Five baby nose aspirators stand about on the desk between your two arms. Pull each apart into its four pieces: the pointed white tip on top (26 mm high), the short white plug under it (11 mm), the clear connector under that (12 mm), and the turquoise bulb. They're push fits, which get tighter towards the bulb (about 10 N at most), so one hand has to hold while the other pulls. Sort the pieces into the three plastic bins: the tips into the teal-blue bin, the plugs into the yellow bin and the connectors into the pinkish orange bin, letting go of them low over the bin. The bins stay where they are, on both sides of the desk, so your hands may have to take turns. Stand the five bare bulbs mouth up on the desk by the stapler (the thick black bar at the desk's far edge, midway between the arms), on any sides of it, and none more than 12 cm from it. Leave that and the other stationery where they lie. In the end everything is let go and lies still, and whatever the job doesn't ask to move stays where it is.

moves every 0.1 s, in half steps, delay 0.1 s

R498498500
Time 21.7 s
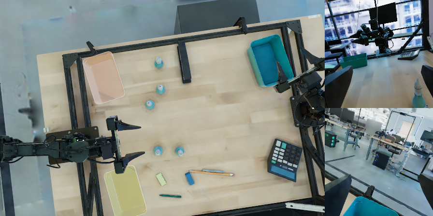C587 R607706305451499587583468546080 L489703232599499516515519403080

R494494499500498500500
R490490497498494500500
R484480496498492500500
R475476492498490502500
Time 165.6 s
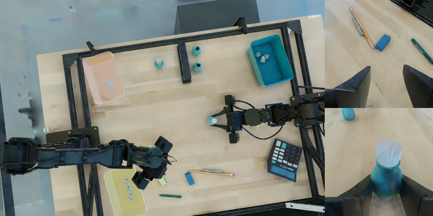C587 R552749247412547493491498600028 L509729205564568465449504414037

L547504551494474489500
L549502552494474487500
L547506553494472489500
L544508555496472489500
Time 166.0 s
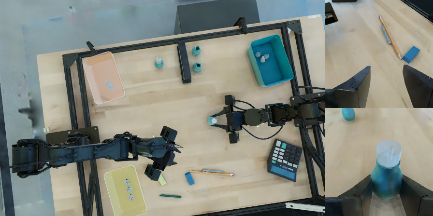C587 R552749247412547493491498600028 L519730215575561475466503406037

L544508555498472488500
L544510555498474488500
L544510555496474487500
L544508557496472487500
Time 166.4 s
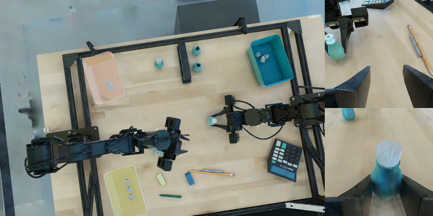C587 R552749247412547493491498600028 L529732227583554489484503401037

L544508557498472488500
L544508557500472486500
L544508555500474486505
L544508555500474488505
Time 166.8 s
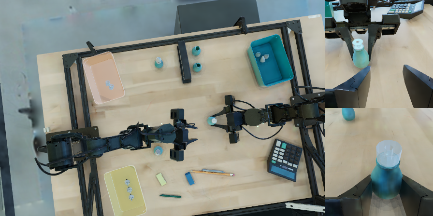C587 R552749247412547493491498600028 L539733238589546504503503400039

L549512550499478490500
L552514542501482492500
L552516528501490496500
L552516518500494498500
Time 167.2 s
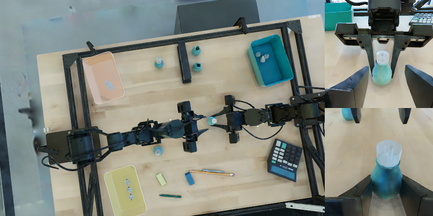C587 R552749247412547493491498600028 L550736247590541516516504401041

L543508510500498498495
L533502507500498498495
L519500505500500500468
L510502503500500500471
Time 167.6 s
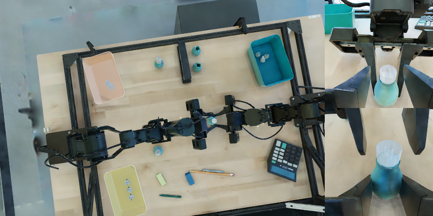C587 R552749247412547493491498600028 L557737248590540517517503401025

L502502500500500500483
L500500502500500500490
L500502502500500502490
L500500500500500500490
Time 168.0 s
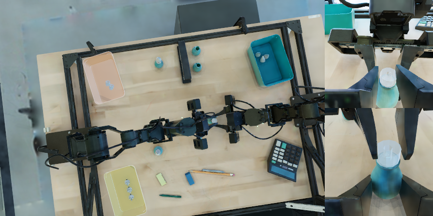C587 R552750248412547493491498600028 L557737248590541517517503401019

L500490500
L498480502
L500472498
L500470500
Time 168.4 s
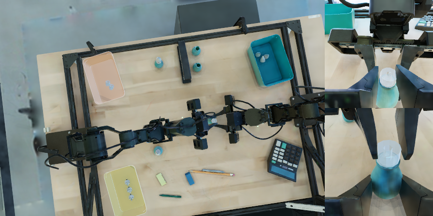C587 R551748247411546493491498600028 L557736248589542516517503401019

R504506501 L500468500
R504506501 L502464500
R504508501 L504472499
R506510501 L504478501
